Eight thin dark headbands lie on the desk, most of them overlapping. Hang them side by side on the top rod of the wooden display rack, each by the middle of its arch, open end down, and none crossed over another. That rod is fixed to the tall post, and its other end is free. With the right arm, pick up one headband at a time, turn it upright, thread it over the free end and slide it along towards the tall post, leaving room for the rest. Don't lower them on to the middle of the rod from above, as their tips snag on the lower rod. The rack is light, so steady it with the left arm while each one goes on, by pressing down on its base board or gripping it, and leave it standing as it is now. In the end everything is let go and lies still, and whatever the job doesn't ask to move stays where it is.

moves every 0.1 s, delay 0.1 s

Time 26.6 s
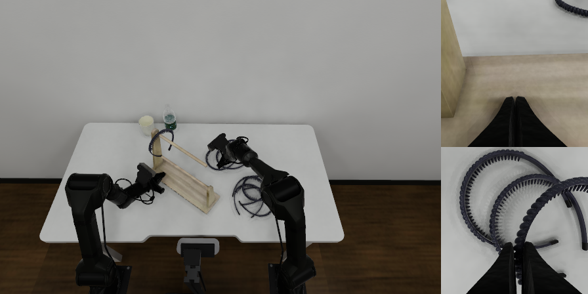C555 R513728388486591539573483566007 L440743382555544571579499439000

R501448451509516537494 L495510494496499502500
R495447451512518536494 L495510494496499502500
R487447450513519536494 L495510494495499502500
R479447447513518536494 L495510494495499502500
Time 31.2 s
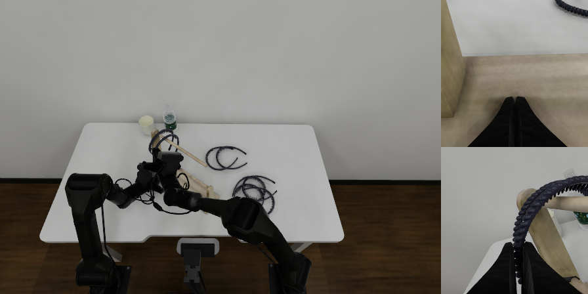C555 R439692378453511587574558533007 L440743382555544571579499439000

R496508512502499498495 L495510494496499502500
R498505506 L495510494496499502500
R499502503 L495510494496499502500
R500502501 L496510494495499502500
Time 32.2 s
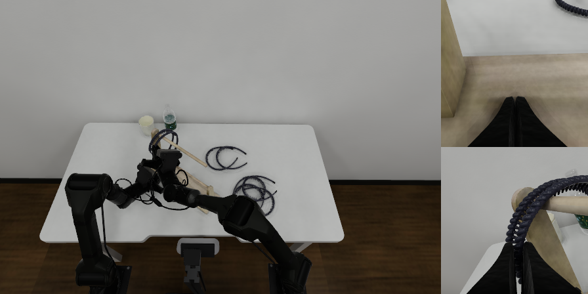C555 R437694382453510587575556535007 L440743382555544571579499439000

L496510494495499502500
R500502499 L495510494495499502500
L495510494496499502500
L495510494496499502500
L496510494496499502500
L496510494495499502500
L495510494495499502500
L495511494495499502500
R501501500500500500523 L496510494496499502500
R500500500500500500523 L495510494496499502500
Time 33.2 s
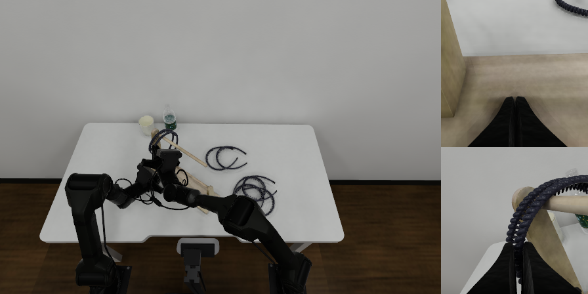C555 R437694382452510587575556535010 L440743382555544571579499439000

R500500500500500500515 L495510494496499502500
L496510494495499502500
R506498496 L496510494495499502500
R510499492 L495510494495499502500
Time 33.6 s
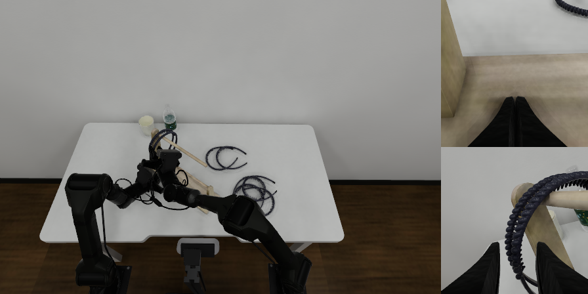C555 R437695382452511587575556534028 L440743382555544571579499439000

R515496486 L495510494496499502500
R517489482 L495510494496499502500
R517481472502498502500 L496510494496499502500
R517477463500496501500 L495510494495499502500
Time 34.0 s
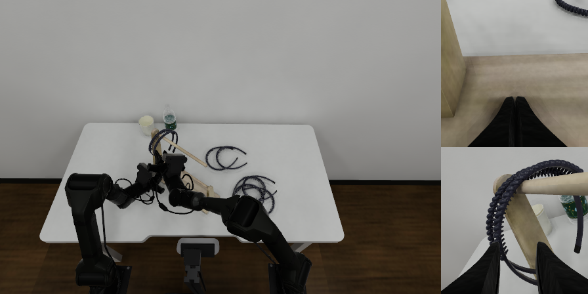C555 R442699379453514587576556532028 L440743382555544571579499439000

R517473454498492500500 L496510494495499502500
R518470449497490500500 L495510494495499502500
R526468451497487497500 L495510494496499502500
R533468454497484493500 L495510494496499502500
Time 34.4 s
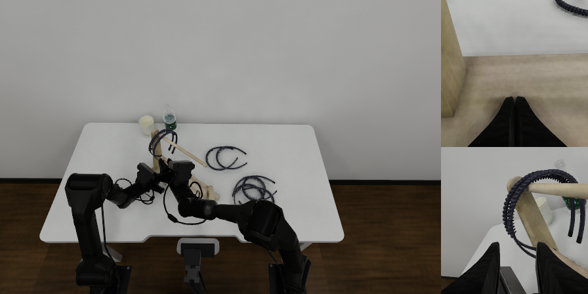C555 R450691364447518583575556536028 L440743382555544571579499439000

R544468473501484488496 L495510494496499502500
R551469492505485484500 L496510494495499502500
R556474511509489480500 L496510494495499502500
R557479521512491477500 L495510494495499502500
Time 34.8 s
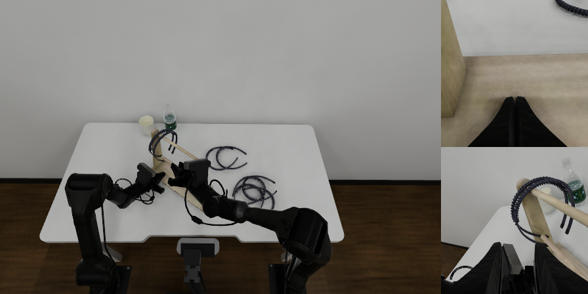C555 R465681355436527572574548547025 L440743382555544571579499439000

R556489526512491473500 L495510494496499502500
R556496528511491469500 L495510494496499502500
R554507530507490466500 L496510494496499502500
R551511532505490465500 L495510494495499502500
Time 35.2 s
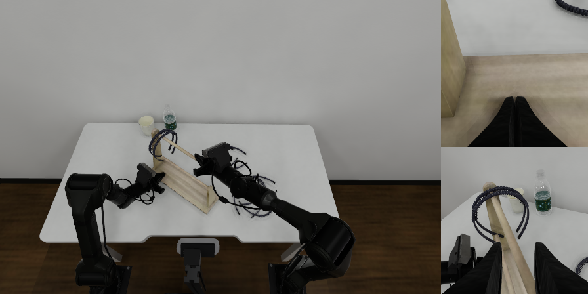C555 R483680364438536570579524557025 L440743382555544571579499439000

R547521534501488464500 L496510494495499502500
R544532536497487462500 L495510494495499502500
R535544537494485462500 L495510494496499502500
R528551536492484463500 L495510494496499502500
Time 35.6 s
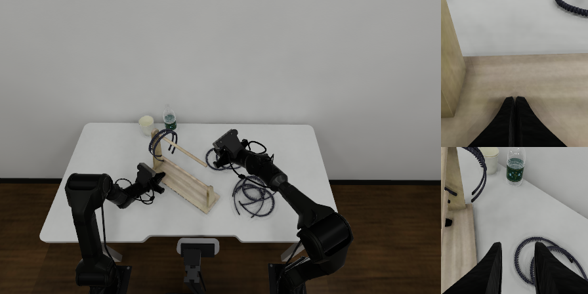C555 R503689376451562561573491568025 L440743382555544571579499439000

R516553534493483465500 L496509494496499502500
R508554532494482467500 L495509494495499502500
R500552528496482471500 L496509494495499502500
R495550524497483475500 L495509494495499502500
